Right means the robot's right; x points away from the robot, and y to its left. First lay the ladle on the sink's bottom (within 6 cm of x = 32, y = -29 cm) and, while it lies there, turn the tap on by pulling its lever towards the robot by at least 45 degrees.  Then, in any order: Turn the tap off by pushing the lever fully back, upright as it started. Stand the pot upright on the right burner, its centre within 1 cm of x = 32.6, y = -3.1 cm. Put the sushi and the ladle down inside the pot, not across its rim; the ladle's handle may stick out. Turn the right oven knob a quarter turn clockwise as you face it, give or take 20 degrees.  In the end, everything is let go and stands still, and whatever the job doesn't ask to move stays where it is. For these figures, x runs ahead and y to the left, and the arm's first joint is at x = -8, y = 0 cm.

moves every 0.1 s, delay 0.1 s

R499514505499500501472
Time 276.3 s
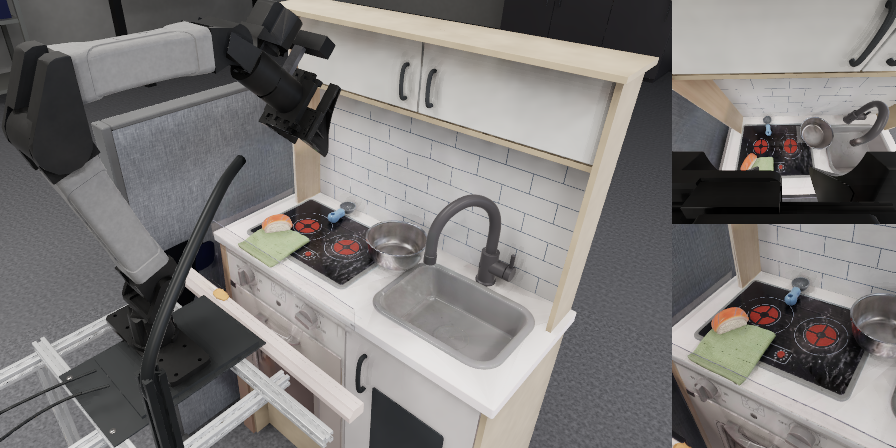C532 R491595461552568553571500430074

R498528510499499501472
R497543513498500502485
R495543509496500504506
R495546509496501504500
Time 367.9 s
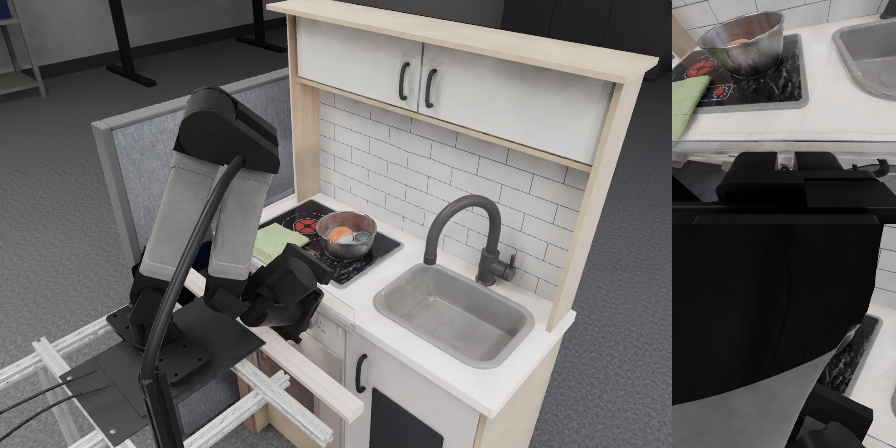C532 R489672432545559568575516436000

R498499503
R498499503
R498499503
R498500503
R498500503
R498499502
R502500498
R506500494
R510498488
R513495483
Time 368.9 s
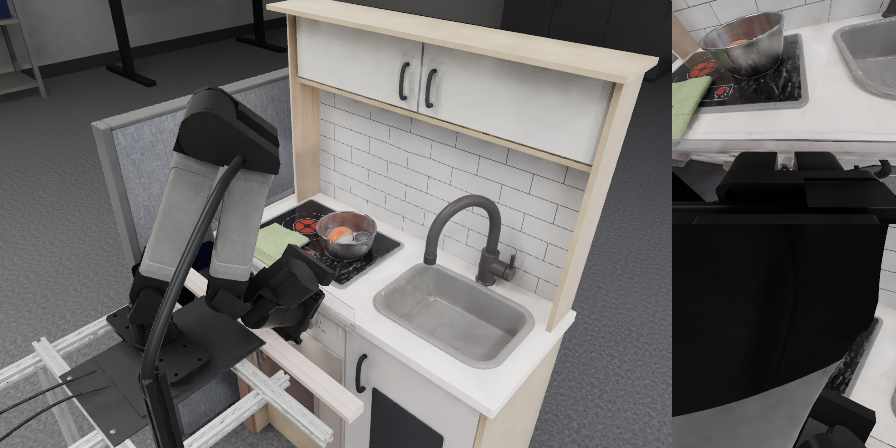C532 R488672432543558570576519438000

R512487482
R508480483496501498500
R502477485495501499500
R498478484495502501500
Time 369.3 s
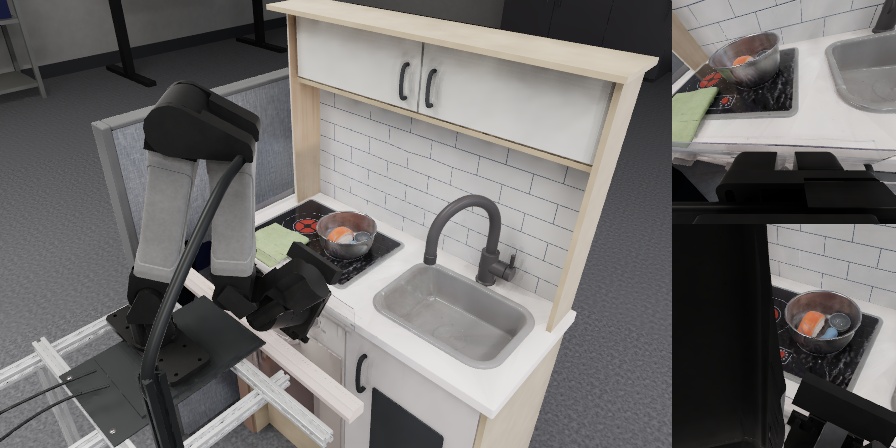C532 R491667430542554573578520440000

R496480482494503502500
R496480482494503503500
R495479483494503503500
R495478482495503503500
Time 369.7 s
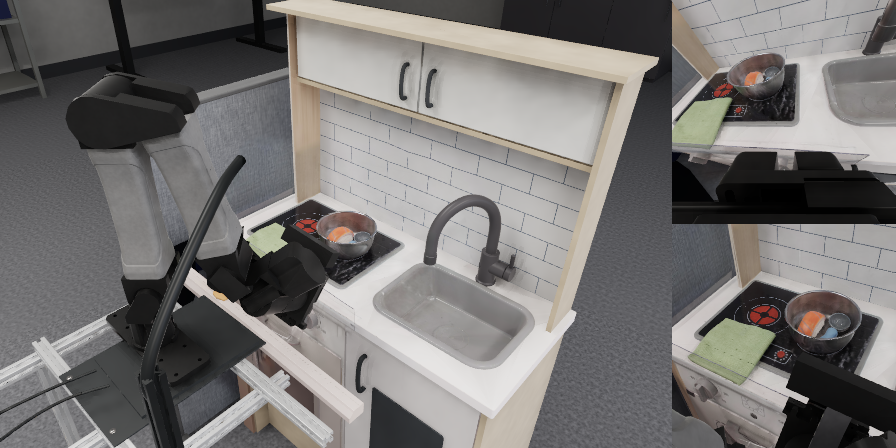C532 R491658428543553573579519441000

R495487484495503504500
R496497487495503504500
R497504489494503504500
R500504489494504502500
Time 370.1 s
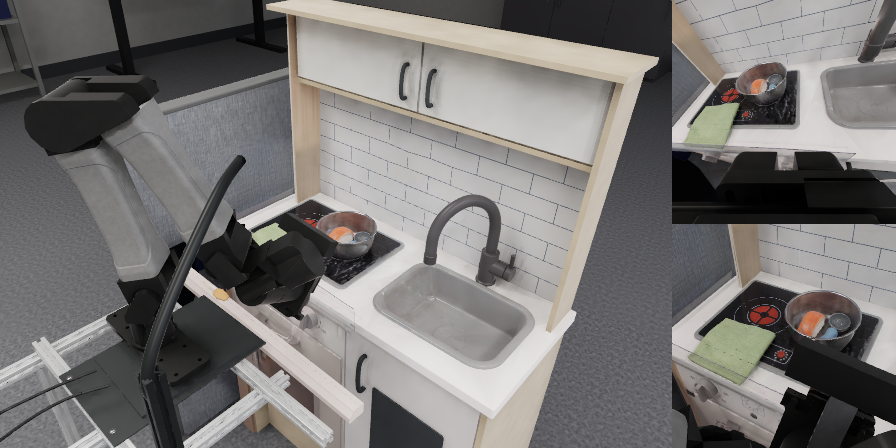C532 R489653427541554574578521441000

R504502488494504499500
R507501488494504498500
R507501488494503498500
R507501490494503498500
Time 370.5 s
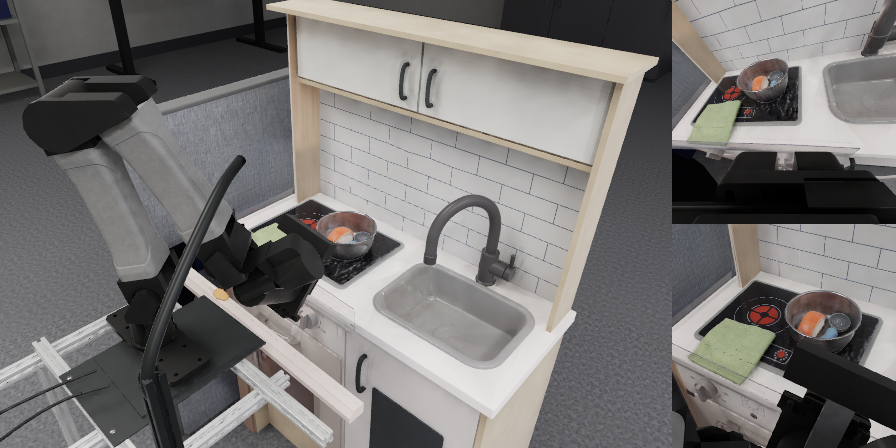C532 R488653426540555573578522441000

R506501492495503498500
R504500495497502499500
R502501498
hold
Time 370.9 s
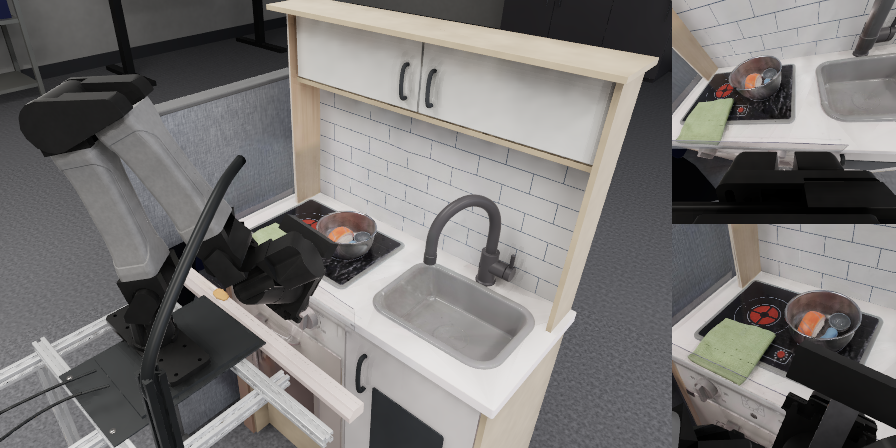C532 R489653424543558570577518438000

hold
hold
hold
R498483498501500500540
R496466496501500500540
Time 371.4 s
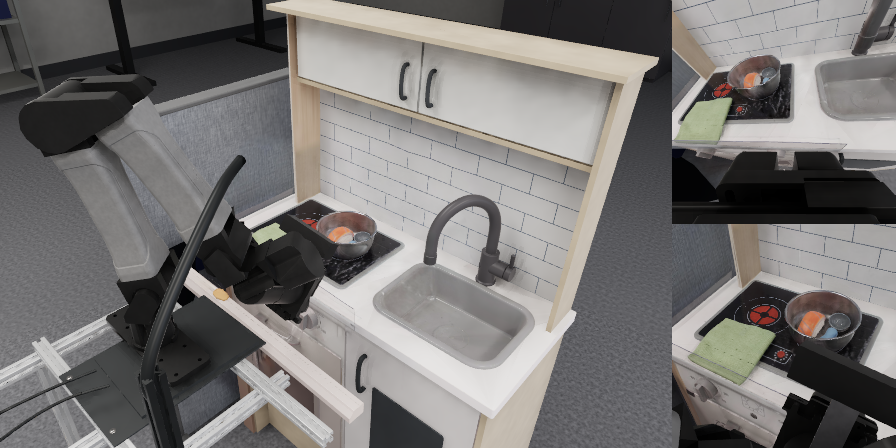C532 R489653424543558569576518438004

R494451494501500500540
R488448496501498501530
R481471500502497506513
R477493505503497509506
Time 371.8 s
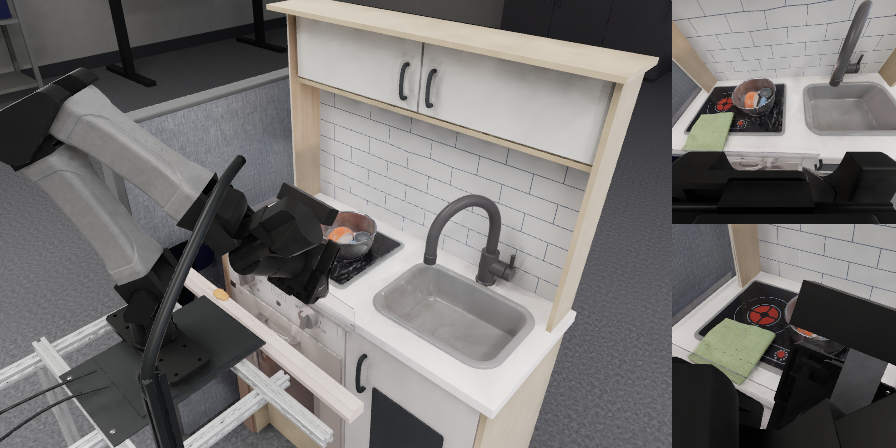C532 R493636420550556566576509435057

R477507507504497510500
R483507507504497508500
R488504506504498505500
R491503506504498503500
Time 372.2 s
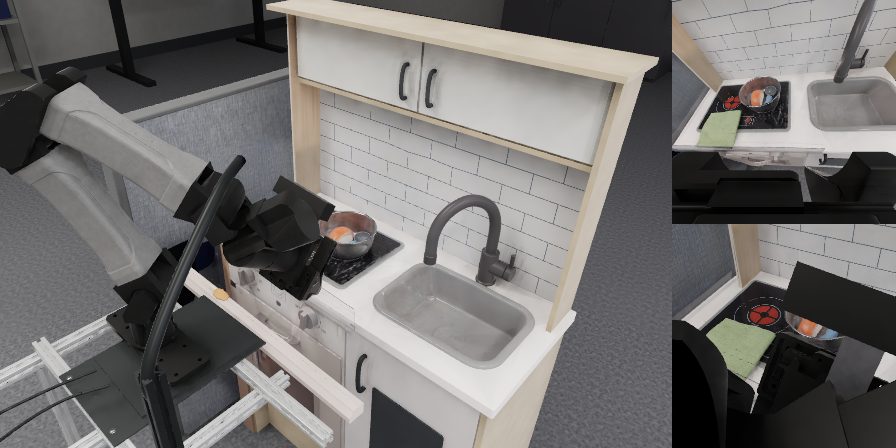C532 R489636420545559567576514436060

R494502505503498502500
R495502503
R496503502
R497503501
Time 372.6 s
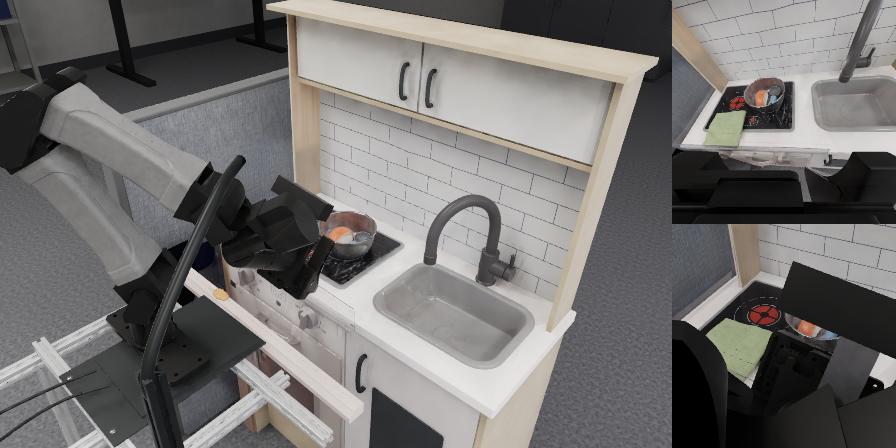C532 R488635422543558569576517438060

R498503501
R498504500
R499503500
R500502500
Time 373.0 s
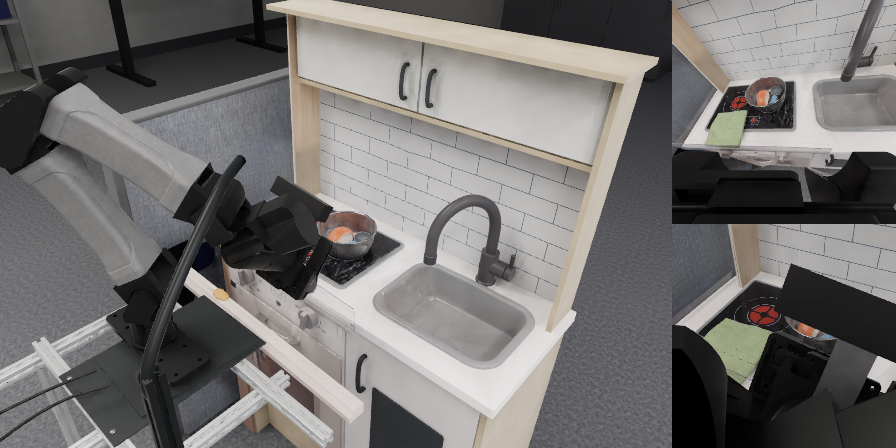C532 R488636422543558570577518438060

hold
hold
hold
hold
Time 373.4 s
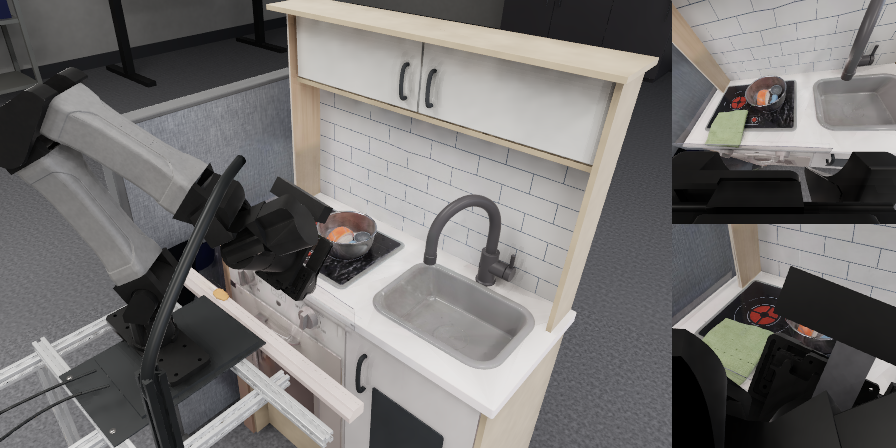C532 R487636422543558570576518438060

hold
hold
hold
hold
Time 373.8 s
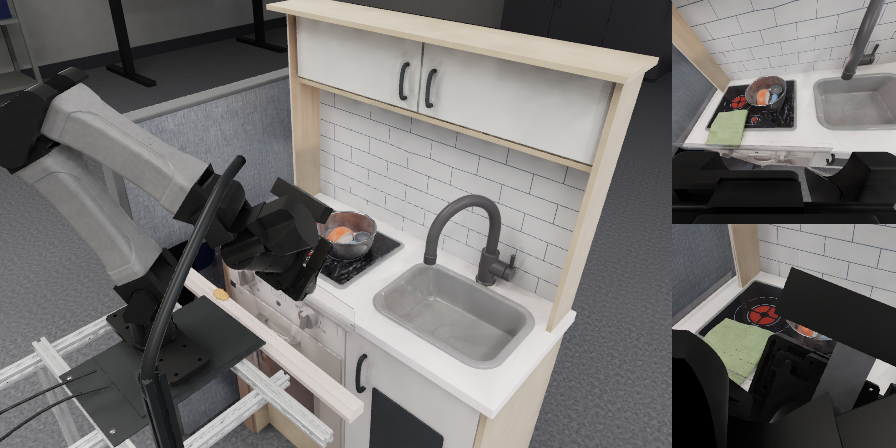C532 R487636422542558570576518438060

hold
hold
hold
hold
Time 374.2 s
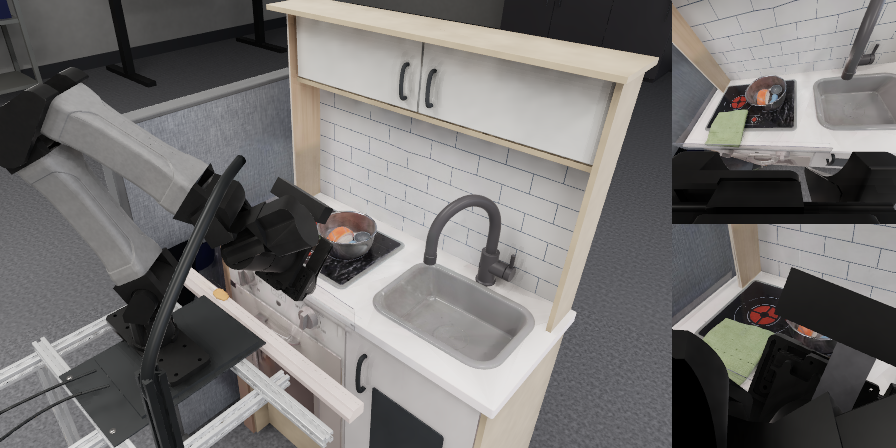C532 R487636422542558570576518438060

done
